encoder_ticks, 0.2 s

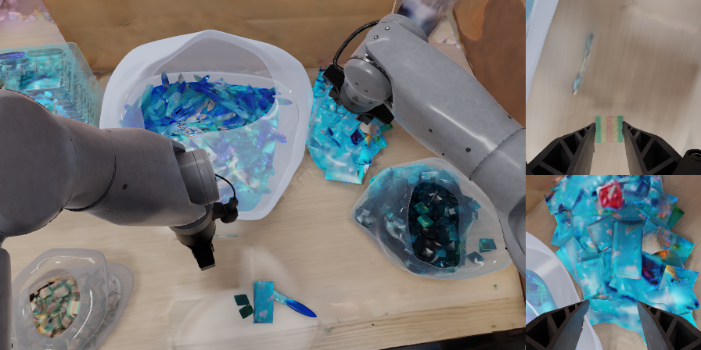R joints -27 -51 21 -68 144 13 -69, 578 -250 144, 32 -5 -94, -70 -68 -21, 36. L joints -16 -94 69 -86 -105 25 -14, 381 63 46, 0 1 -100, -98 -21 0, 20. Camera 97 -15 843, 46 -7 -88, -14 -99 0
1745,1468,2290,1272,3684,2200,1258,36,1869,983,2833,1068,856,2331,1887,20

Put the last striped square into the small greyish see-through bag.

1745,1468,2290,1272,3684,2200,1258,35,1749,1004,2811,991,846,2357,1851,14
